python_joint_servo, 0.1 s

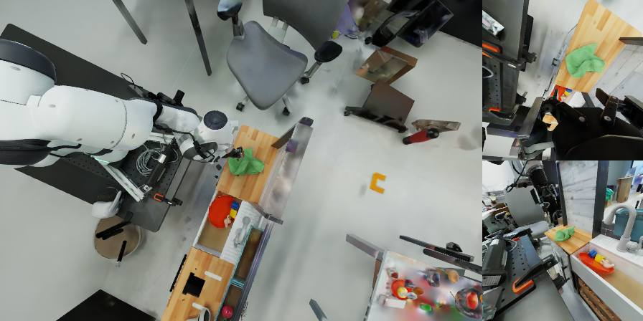R joints 7 20 14 -132 -37 150 115, 501 177 232, 13 -17 -98, 88 47 4, 86. Camera 614 91 1151, -6 12 -99, 90 44 0
arm.servo_j([0.115, 0.355, 0.249, -2.296, -0.646, 2.624, 2.012])
arm.gripper.move(0.086)

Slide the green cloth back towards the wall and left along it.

arm.servo_j([0.222, 0.504, 0.164, -2.154, -0.737, 2.618, 2.248])
